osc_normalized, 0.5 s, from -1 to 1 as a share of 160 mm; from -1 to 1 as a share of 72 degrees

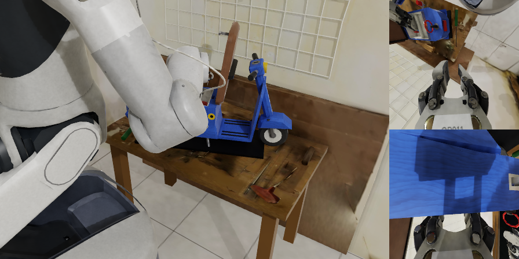R 406 -1 146, 41 55 -73, -80 60 0, 39. L 271 298 312, 15 -41 -90, -55 72 -42, 20. Camera -219 -780 684, 54 64 -55, 76 -65 0

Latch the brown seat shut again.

[-0.062, -0.078, 0.402, 0.000, 0.000, 0.000, 0.36, 0.000, 0.000, 0.000, 0.000, 0.000, 0.000, 0.68]
